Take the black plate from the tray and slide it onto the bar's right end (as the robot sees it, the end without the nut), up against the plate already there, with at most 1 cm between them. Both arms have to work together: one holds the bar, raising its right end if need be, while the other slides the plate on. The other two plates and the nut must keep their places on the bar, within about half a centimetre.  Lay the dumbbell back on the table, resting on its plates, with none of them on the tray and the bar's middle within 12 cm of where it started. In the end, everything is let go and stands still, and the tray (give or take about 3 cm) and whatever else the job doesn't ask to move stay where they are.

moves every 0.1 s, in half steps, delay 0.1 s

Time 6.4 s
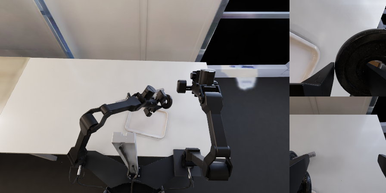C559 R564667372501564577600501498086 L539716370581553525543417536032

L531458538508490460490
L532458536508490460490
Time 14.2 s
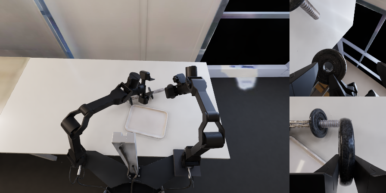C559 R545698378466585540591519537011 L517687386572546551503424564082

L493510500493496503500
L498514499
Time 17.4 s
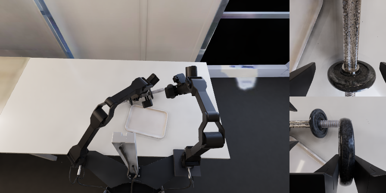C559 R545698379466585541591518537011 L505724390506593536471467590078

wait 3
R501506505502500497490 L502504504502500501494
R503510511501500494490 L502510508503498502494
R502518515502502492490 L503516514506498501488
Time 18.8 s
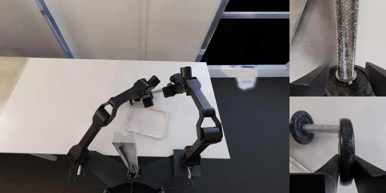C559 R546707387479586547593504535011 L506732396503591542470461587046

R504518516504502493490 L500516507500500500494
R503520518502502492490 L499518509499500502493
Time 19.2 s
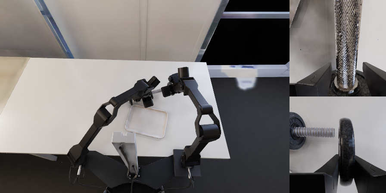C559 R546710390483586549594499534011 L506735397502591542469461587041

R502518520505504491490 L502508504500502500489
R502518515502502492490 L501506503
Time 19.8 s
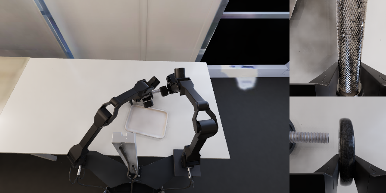C559 R546715395488585552594493533011 L506736398503591542470461587021

R496514514 L500500500500500500484
R497514512 L500498500500500500485
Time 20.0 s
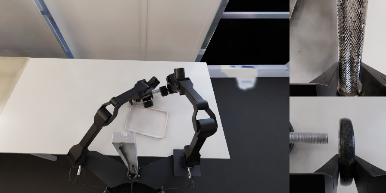C559 R546716396488585552594493533011 L506736398503591542470461587021

R495512511 L501496503
R497514512 L499492502
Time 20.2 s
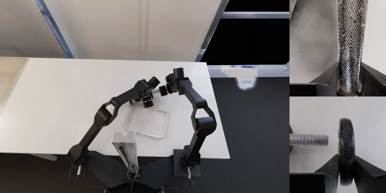C559 R545718398488585552594493533011 L506736398503591541470461587020

R497514512 L502492501
R499508506 L502492501
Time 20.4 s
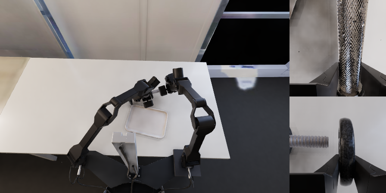C559 R545719399488585552594493533011 L506736398503591541470461587020

R499506506 L500492500502500497490
R498508508 L501490498501500494490
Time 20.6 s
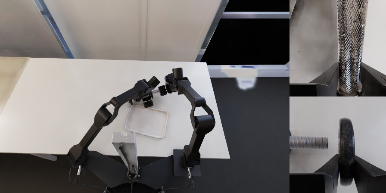C559 R544720399488585552594493533011 L506736398504591541470461587020

R496512510 L499490502502500492490
R499510509 L500488500504500493490
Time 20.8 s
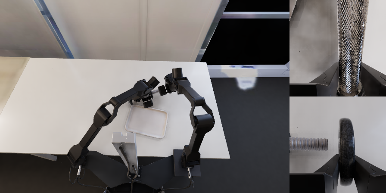C559 R544721400488585552594493533011 L506736397505591542469462587020

R499508506 L500488500503500495490
R497506505 L501486503503498495490
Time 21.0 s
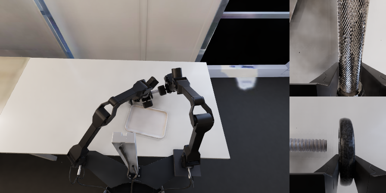C559 R544721401488585552594493533011 L505736397506590542469462587020

R499506506 L502486501502498492490
R500508507 L500486500504500490490
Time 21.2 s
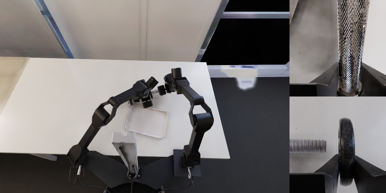C559 R544722401488585552594493533011 L505736397508590542468462587020

R499506506 L502482501505500491490
R499508506 L502482501505500491490
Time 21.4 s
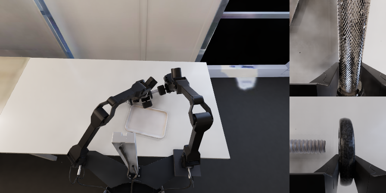C559 R544723402488585552594493533011 L505736397509590543467462587020

R499506506 L502480501505500491490
R499504506 L501482503502500492490
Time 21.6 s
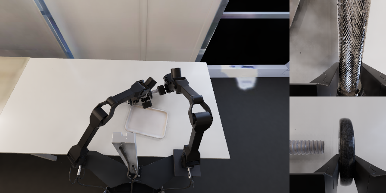C559 R543723402488585552594493533011 L505735397511589543467462586020

R500506504 L502480504504500493490
R499504506 L503482502505500491490
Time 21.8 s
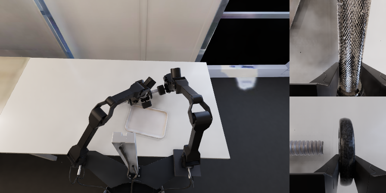C559 R543724403488585552594493533011 L504735397513589544466463586020

R501508505 L503480502506500490490
R498504503 L502482504504500493490
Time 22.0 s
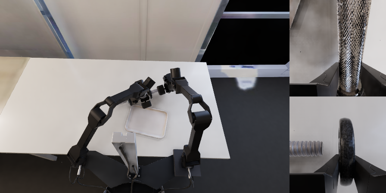C559 R543725403488585552594493533011 L504735397514588545465462586020

L505482503
L505484503
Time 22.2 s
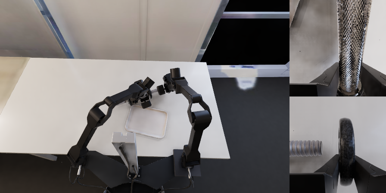C559 R543725403488585552594493533011 L504735397515588544465463586020

L505482503
L503484502
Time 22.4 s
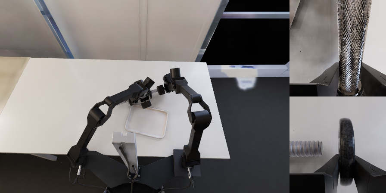C559 R543725403488585552594493533011 L504735397515588544465463586020

L505484503
L502486504
L502488504
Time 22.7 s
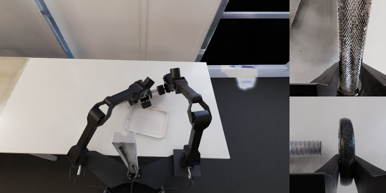C559 R543725403488585552594493533011 L504734397515588544464463586020

L501492503
hold
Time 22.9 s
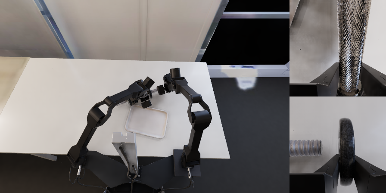C559 R543725403488585552594493533011 L505734397515588545464463586020

hold
hold
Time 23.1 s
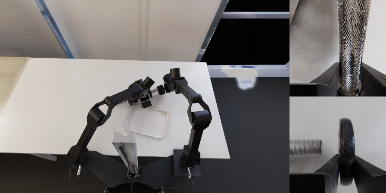C559 R543725403488585552594493533011 L505733397515588545464463586020

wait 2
R497500501
R493500500499500497490
R490500501
R495498501
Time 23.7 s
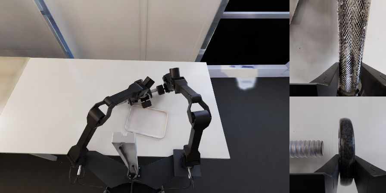C559 R542725404489585552594492533011 L505733397515588545464463586020

R494500499
R493500500500498500490
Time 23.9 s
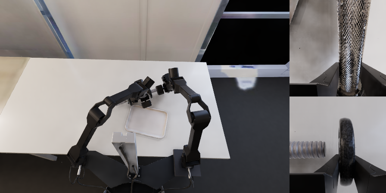C559 R541725404489585552594492533011 L505733397515588545464463586020

R492500498
R491498499
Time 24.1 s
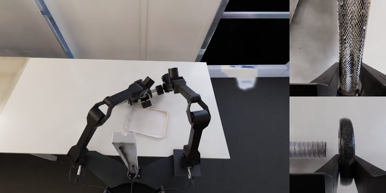C559 R541725404489585551594492533011 L505733397515588545464463586020

R496500500
R491500499
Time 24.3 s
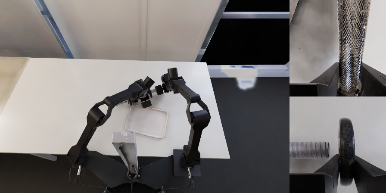C559 R540725403489585551594492534011 L505733397515588545464463586020

R491500499501498498490
R491500499
